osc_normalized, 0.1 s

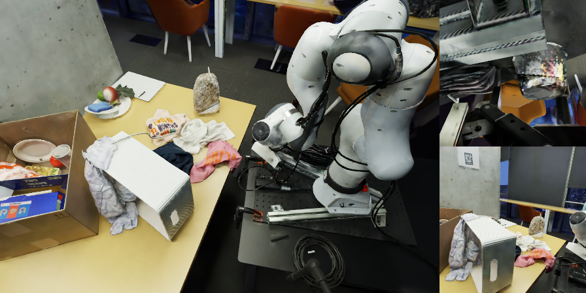R 190 -220 104, -39 -54 -74, 81 -58 0, 89. Camera 344 528 980, 13 -59 -79, -98 -22 0

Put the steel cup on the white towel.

[0.003, -0.010, -0.011, 0.000, 0.000, 0.000, -0.99]
